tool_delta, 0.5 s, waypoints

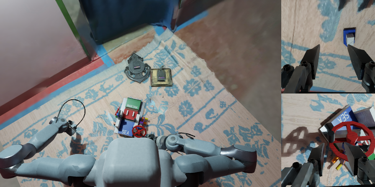R 38 1330 146, -51 84 19, -57 -50 65, 33. L -561 1426 252, -16 97 16, -59 3 -81, 43. Camera 1555, 0 94 35, 100 0 0

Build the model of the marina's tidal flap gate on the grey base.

R500500500500500500501 L479545549493496489501
